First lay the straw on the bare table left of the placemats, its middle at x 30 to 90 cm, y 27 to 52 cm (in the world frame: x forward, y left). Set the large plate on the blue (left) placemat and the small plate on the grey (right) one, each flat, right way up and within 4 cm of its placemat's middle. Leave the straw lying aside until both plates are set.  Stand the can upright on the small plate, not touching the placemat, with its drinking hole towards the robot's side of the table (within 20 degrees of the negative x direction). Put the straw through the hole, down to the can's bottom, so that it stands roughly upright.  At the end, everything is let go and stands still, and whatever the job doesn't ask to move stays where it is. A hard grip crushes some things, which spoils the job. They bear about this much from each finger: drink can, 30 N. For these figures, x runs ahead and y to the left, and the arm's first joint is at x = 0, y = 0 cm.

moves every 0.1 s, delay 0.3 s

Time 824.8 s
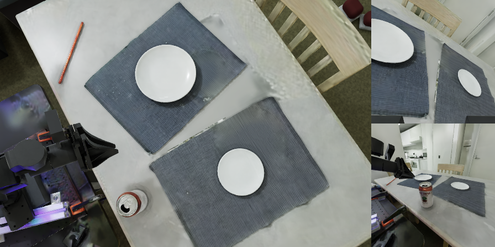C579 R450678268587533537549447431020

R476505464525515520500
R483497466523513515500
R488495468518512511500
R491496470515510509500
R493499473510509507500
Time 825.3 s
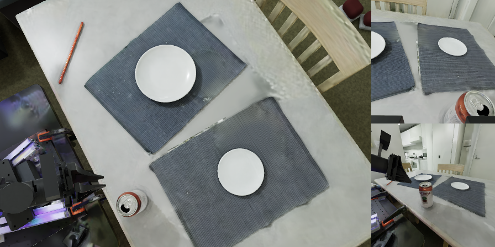C579 R444677246588542522532482407020

R496502474507509506500
R496504486505505505500
R496503496504502503500
R496501502503500502500
R497501503
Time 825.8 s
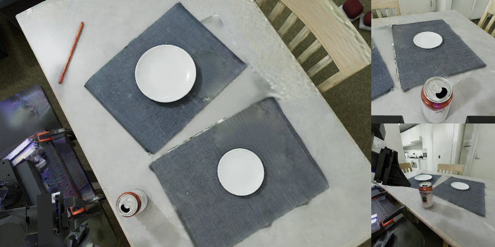C579 R443674230589545512515495401020

R497501502
R497501502
R497500502
R498499501
R499498500
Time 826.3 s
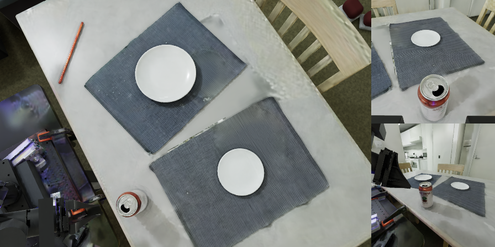C579 R443675230588546512515497401020

R500498499
hold
hold
hold
R508498498499500497540
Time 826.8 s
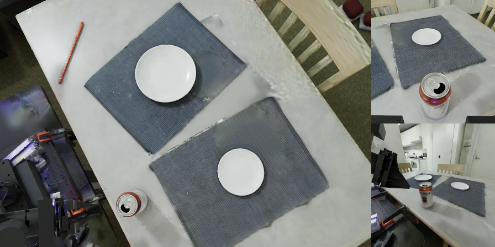C579 R442675230588547512514499401020

R514496497498501495540
R518499497498501495540
R518502498498501496520
R517504498498501496506
R517505498498502496500
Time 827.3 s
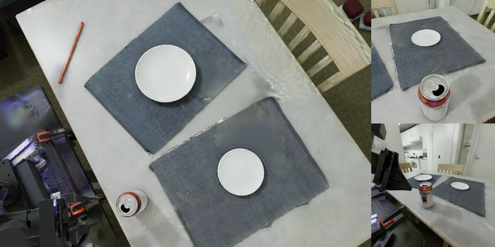C579 R443675230588546512514499401061

R520505497497502494500
R522506497497502494500
R524512498498502495500
R525518500499503497500
R522522502499502499500
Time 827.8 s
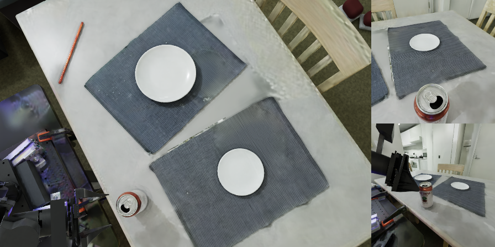C579 R450676229590543512514498401072

R519521503499502500500
R518515502499502500500
R518510501
R520506501
R521504500499501497500
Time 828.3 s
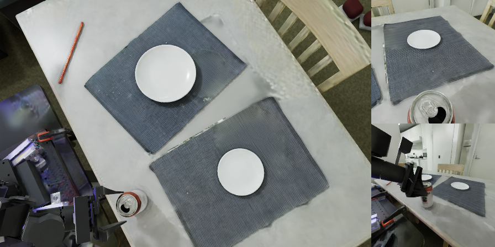C579 R457685231588545512514499401072

R518506502499501499500
R515508503499500501500
R510507503
R505505501
R502504499
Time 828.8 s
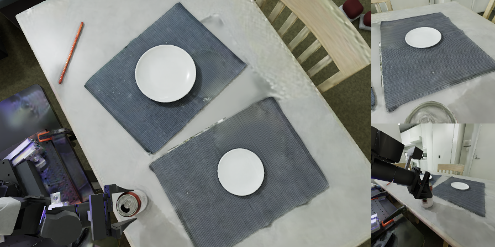C579 R463689232588546513514500401072

R502503499
R502503499
R501503500
R501503500
R501502500
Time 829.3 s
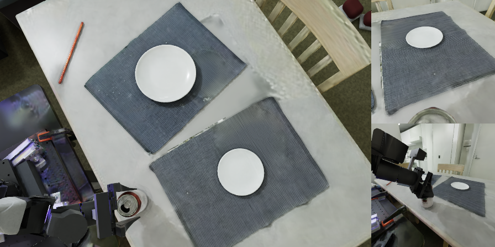C579 R464690232587547513515500401072

R500502500
R499502500
hold
R498502501
R498502501
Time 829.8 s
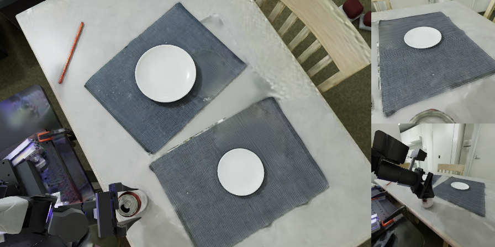C579 R465690232588546512514498401072

R498502501
R498502500500500501495
R498502500500500500495
R498502500500500500489
R498502500500500500489
R498502500500500501489
R498502500500500501489
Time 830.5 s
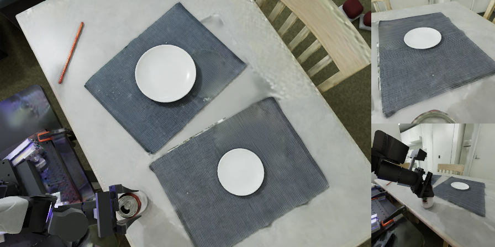C579 R465690232588546512514498401064

R498503501500500501495
R498503500500500501495
R497492500500500501495
R497482501500500501505
R497477501
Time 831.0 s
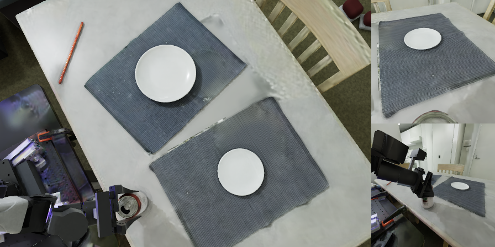C579 R465690232588546512514498401061

R501471500
R505476499
R506482499
R504487499
R504488499
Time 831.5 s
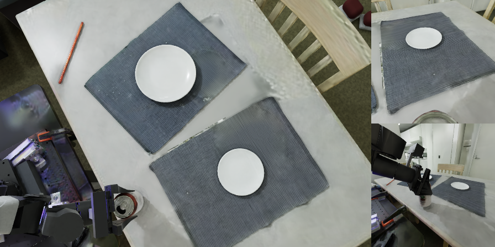C579 R463686233587547512514499401062

R506486499
R507485499500500497500
R508485499500500496500
R506488499500500497500
R502495500
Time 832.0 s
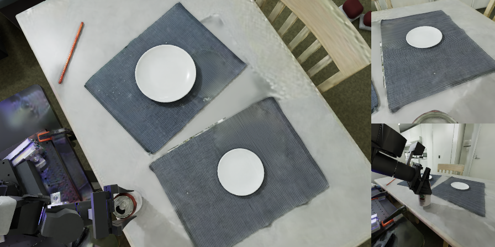C579 R463686233586549512514499401062

hold
hold
hold
R512500498500506500500
R524499495500512499500
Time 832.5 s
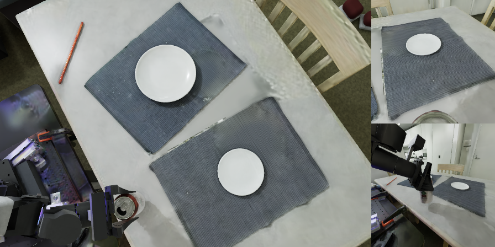C579 R465682232588546512514498401062

R541500500500514500500
R552502503500516501500
R557503507500515501500
R558504508500514501500
R556507508500514503500
R553512508500514505500
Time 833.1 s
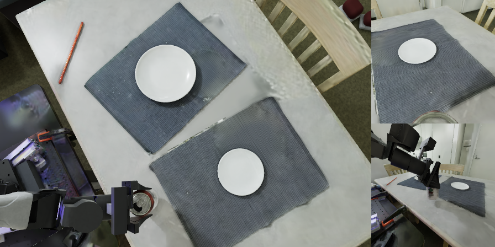C579 R477682235588548503505499400062

R551515509499513506500
R549517510499513507500
R548520509498513508500
R547522509498513509500
R546523509498512509500
